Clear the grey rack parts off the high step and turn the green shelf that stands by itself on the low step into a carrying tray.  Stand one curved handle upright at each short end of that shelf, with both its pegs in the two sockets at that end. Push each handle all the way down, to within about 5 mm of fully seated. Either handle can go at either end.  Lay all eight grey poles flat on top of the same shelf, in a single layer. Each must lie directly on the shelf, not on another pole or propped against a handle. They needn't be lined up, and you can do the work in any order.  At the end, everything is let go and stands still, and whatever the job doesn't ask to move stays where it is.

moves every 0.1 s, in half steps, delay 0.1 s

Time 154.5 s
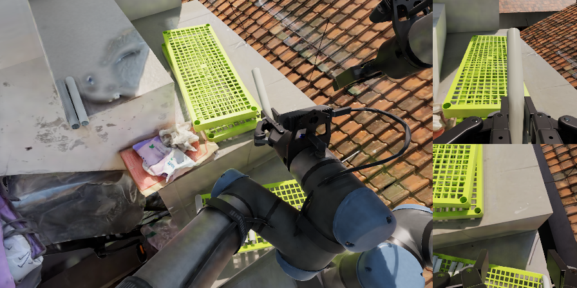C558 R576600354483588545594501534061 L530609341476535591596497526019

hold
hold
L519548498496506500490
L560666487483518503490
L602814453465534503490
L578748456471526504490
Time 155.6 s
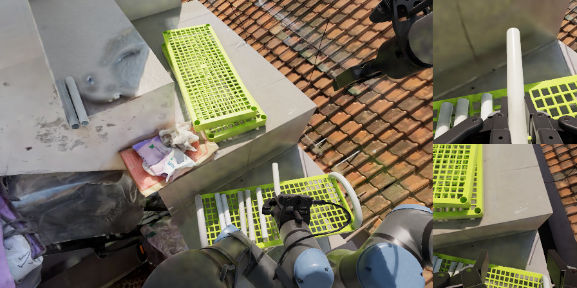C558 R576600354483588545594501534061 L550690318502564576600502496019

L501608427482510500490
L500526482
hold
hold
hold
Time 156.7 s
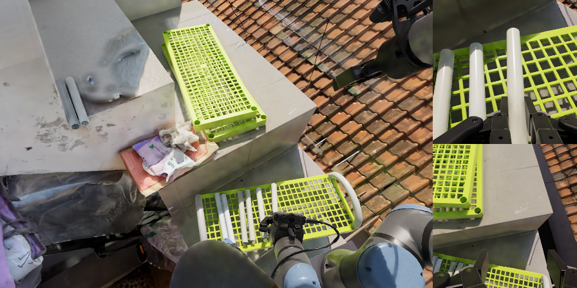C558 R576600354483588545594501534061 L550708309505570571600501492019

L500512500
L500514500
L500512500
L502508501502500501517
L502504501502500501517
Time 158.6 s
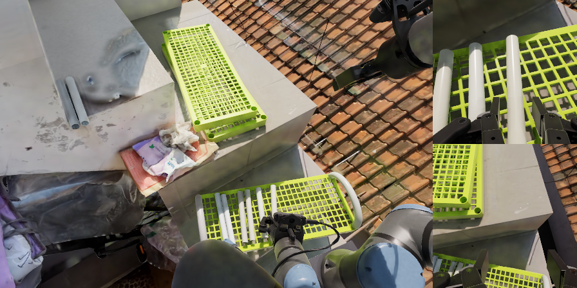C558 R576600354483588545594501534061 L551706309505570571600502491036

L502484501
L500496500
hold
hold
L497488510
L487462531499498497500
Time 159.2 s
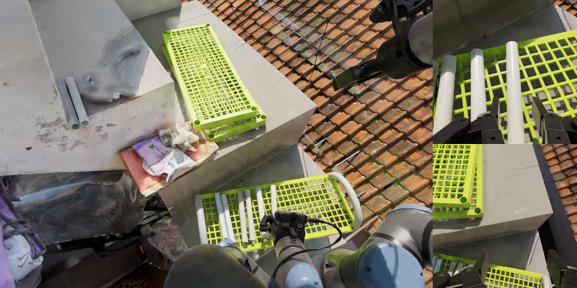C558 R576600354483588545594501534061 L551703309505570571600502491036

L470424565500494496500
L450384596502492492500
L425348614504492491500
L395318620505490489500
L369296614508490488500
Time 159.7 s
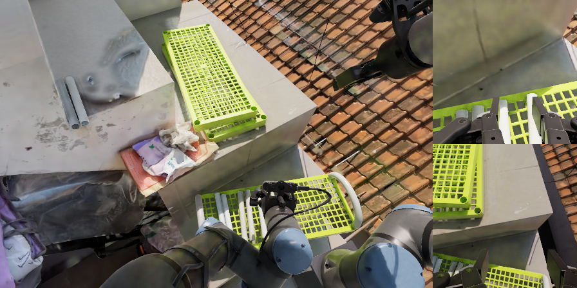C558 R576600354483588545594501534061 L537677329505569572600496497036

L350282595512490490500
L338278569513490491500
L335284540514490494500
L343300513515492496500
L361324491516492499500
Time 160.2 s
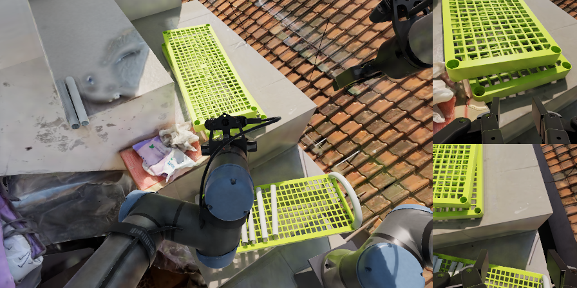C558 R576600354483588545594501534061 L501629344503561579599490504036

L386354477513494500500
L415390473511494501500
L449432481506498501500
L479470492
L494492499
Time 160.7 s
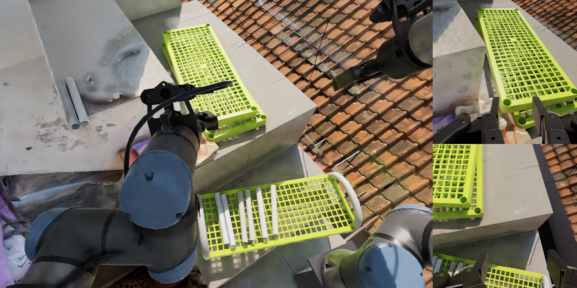C558 R576600354483588545594501534061 L484606339500555583599490507036

hold
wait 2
L472498506497494501500
L396498515491478504500
L300496516482458504500
L230494499475446505500
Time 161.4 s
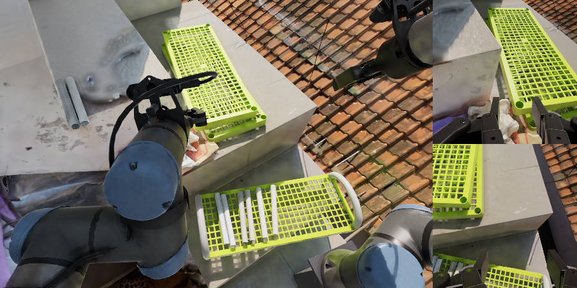C558 R576600354483588545594501534061 L467606341489559580598492519036

L216492470472442502500
L252492450475448501500
L334494453484464501500
L423496475493484501500
L481498493
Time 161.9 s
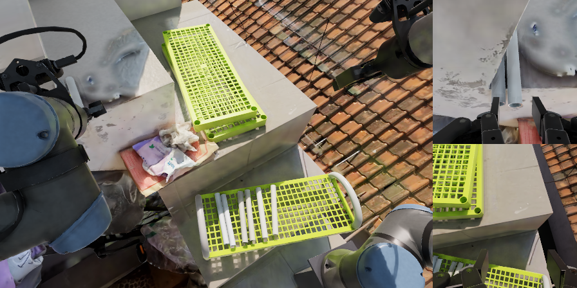C558 R576600354483588545594501534061 L420605334464571561586499551036

hold
hold
hold
L496508507500500500526
L494518513501500498526
L491526518501500498524
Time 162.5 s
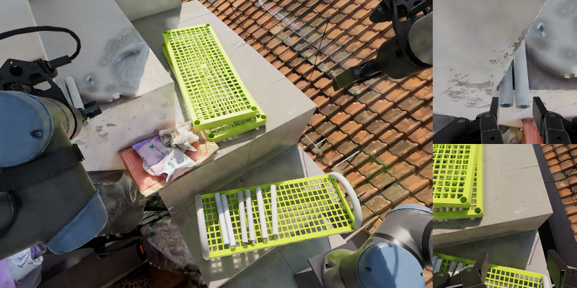C558 R576600354483588545594501534061 L419606335464571561586499551052

L492522512501500498511
L495516506
L496510503
L496516507
L495520511
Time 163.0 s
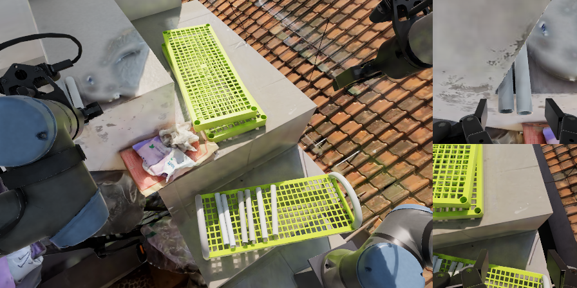C558 R576600354483588545594501534061 L418609337465570562586498551062

L495522511
L496520509
L496518507
L496516507
L497512505
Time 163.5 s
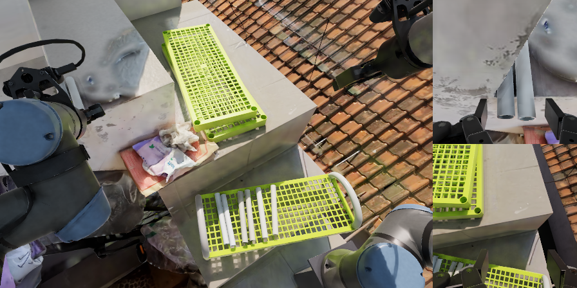C558 R576600354483588545594501534061 L417612339465570562586498551062

L498512504
L499508502498500499460
L499506502498500499460
L500502500498500499460
L500502500500500500460
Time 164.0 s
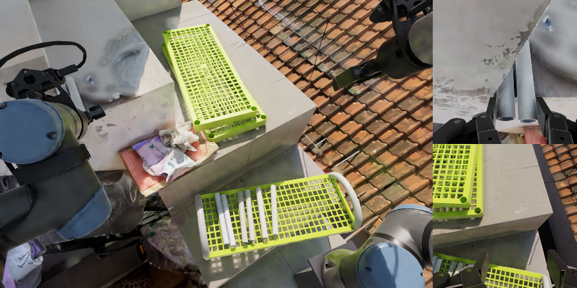C558 R576600354483588545594501534061 L417614339465571561586498551037

L500500500500500500463
L500500500500500500464
L500502500500500500464
hold
hold
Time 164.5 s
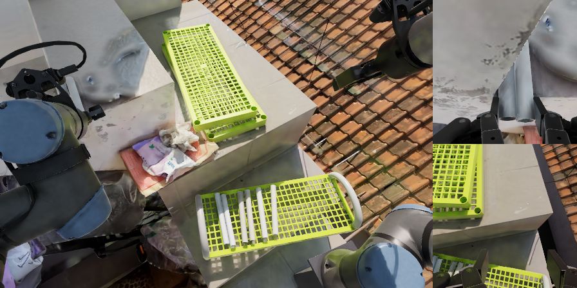C558 R576600354483588545594501534061 L417614339465571561586498551037

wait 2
L508492497
L515482496
L522474496
L516480499
L516480499
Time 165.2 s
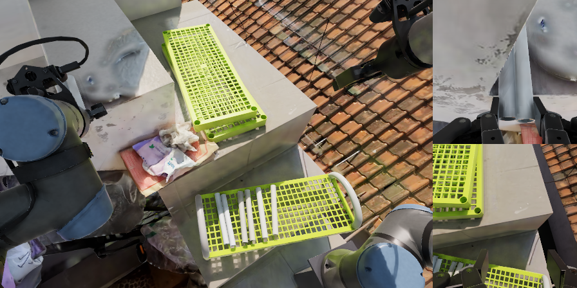C558 R576600354483588545594501534061 L420611339465571561586498551037

L516476499
L521470497
L514478498
L507488499
L502494501
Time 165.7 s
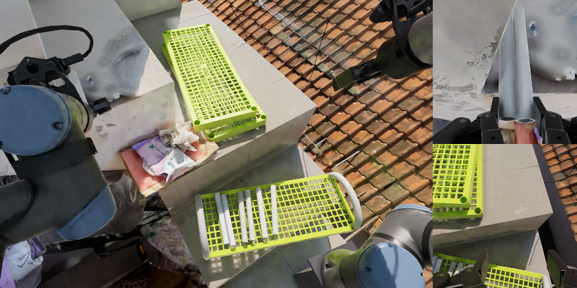C558 R576600354483588545594501534061 L423607338465571561586498551037

L502496501
L502496501
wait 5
L521498513501508503490
L580498547505530507490
L665498585513558515490
L752498604519584521490
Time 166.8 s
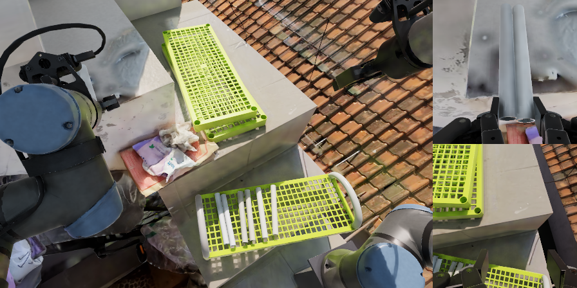C558 R576600354483588545594501534061 L435606346473567569593500537037

L813502589523596525490
L714504547516564517490
L720502521518562518490
L730502496521566517490
L706502496517558515490
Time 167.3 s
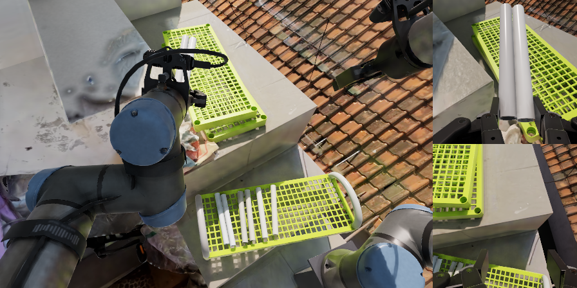C558 R576600354483588545594501534061 L494605358511552584596515478037

L653502480515542510490
L601504481510528507490
L584504484509524504490
L520506496502506501490
L500506500
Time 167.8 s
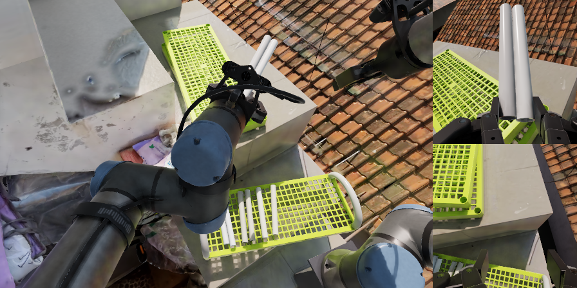C558 R576600354483588545594501534061 L517605354528546584588522459037

L500506500
L500506500
L500506500
L500504500
hold
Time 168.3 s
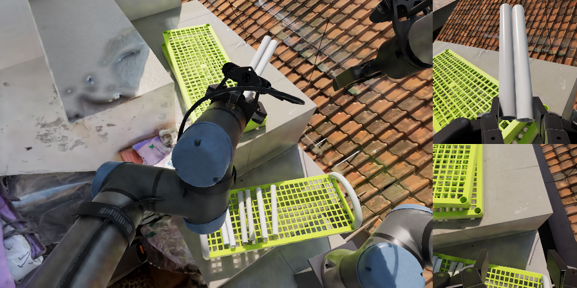C558 R576600354483588545594501534061 L517605354527546584589522459037

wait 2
L513524502497504501490
L552586504490512502490
L606672499483526503490
L653752476474538503490
L606680475481528502490
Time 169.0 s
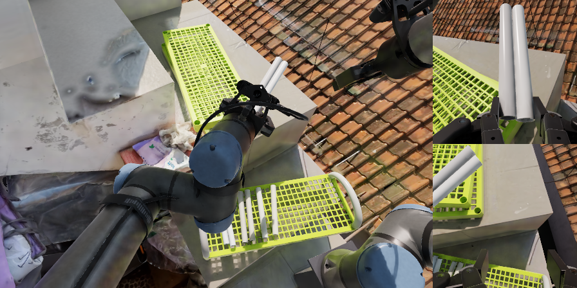C558 R576600354483588545594501534061 L533632354537554575582519446037

L614704445479530503490
L623734410476536504490
L611712417479532503490
L592690396479530501490
L581684379481530502490
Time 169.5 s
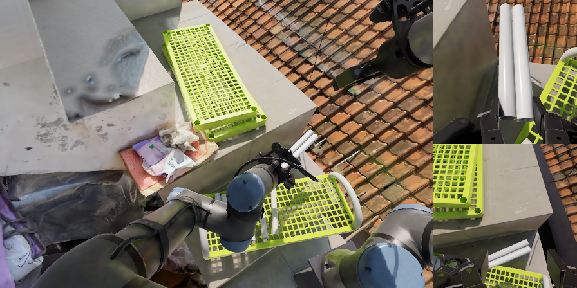C558 R576600354483588545594501534061 L556675339552565556567510426037

L570662392481526502490
L544612412487520503490
L528570440491512500490
L521560448493510501490
L505512489
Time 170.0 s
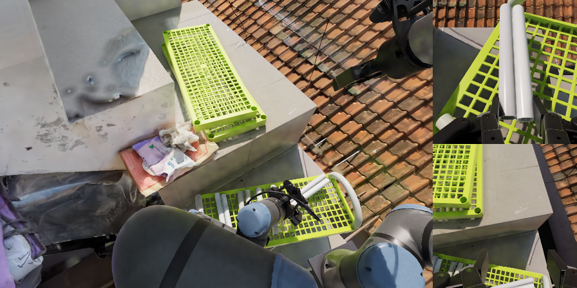C558 R576600354483588545594501534061 L568705317558572538554501416037

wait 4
L502504501
L500510500
L500518500
L499522502
L499516502
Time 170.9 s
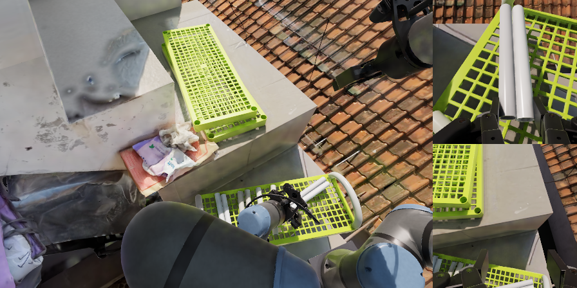C558 R576600354483588545594501534061 L568707317558572538554501416037

L499514502
L499512502
L499516502
L499514502
L499508502500500500518
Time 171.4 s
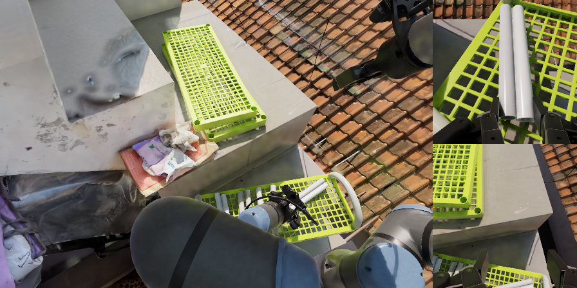C558 R576600354483588545594501534061 L568710317558572538554501416036

L499504502500500500518
L499502502500500500518
L499502502500500500511
L499500502
L500500500
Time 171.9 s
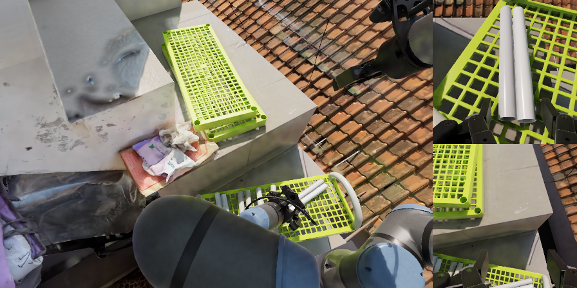C558 R576600354483588545594501534061 L568710317558572538554501416054

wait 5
L498488499
L498476499
L500466500
L500466500
L500474500
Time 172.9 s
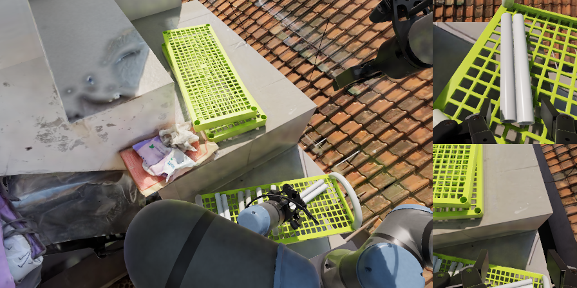C558 R576600354483588545594501534061 L568706317558572538554501416054

L498486499
hold
hold
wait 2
L496492504
L481466520500496496500
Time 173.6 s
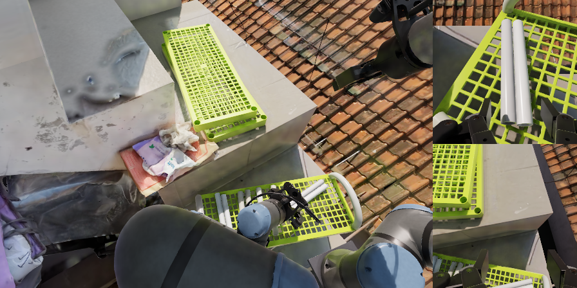C558 R576600354483588545594501534061 L567704317558572538554501416054

L460428540496490491500
L436390555494484486500
L417360563493480483500
L399340559492476480500
L384326549491474478500
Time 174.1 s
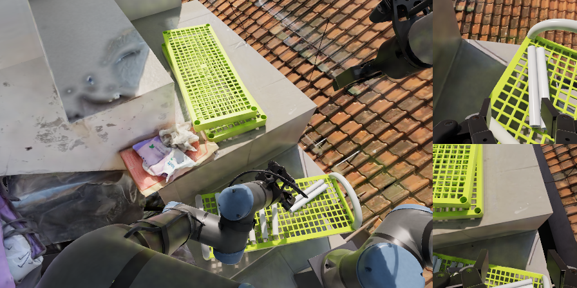C558 R576600354483588545594501534061 L553679329561567542563491423054

L376322534492472476500
L373326517494472477500
L379336500496474478500
L391352486496476478500
L407374476496478480500
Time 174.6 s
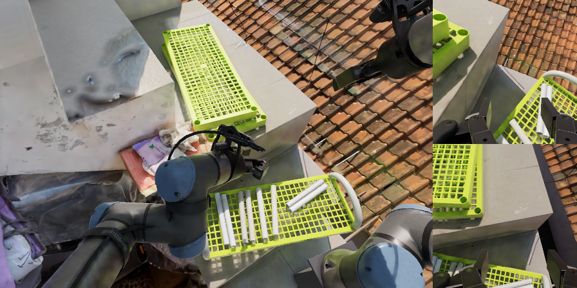C558 R576600354483588545594501534061 L525640332563558552575475438054

L427400472497482483500
L448426474499486488500
L469456482500492491500
L487482491
L496498498
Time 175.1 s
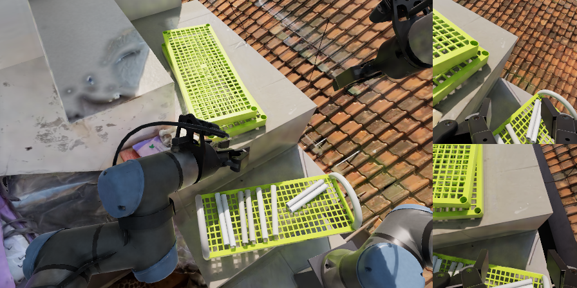C558 R576600354483588545594501534061 L514625328562553558578467446054

hold
hold
hold
hold
hold
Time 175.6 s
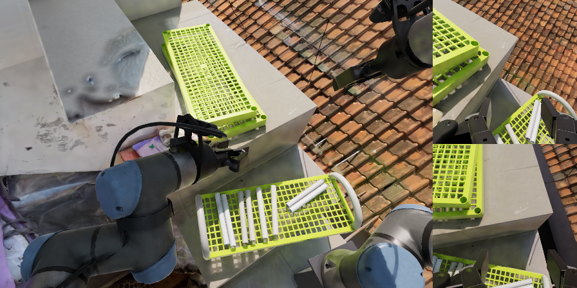C558 R576600354483588545594501534061 L514625328562553558578467446054

hold
hold
hold
hold
hold
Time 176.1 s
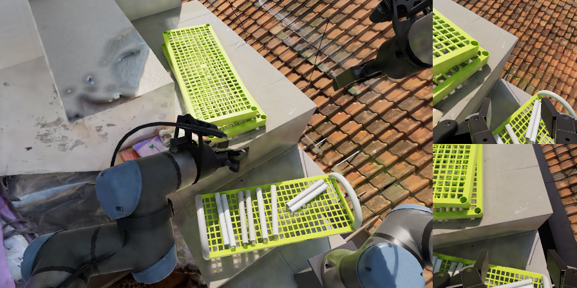C558 R576600354483588545594501534061 L514625328562553558578467446054

hold
hold
hold
hold
hold
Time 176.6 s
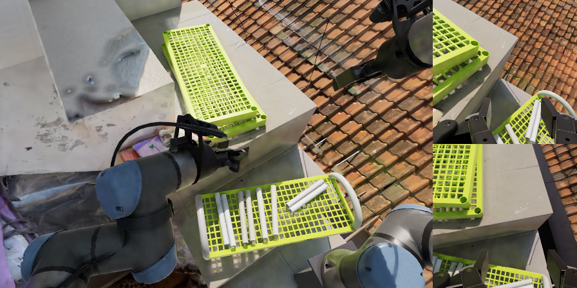C558 R576600354483588545594501534061 L514625328562553558578467446054

done
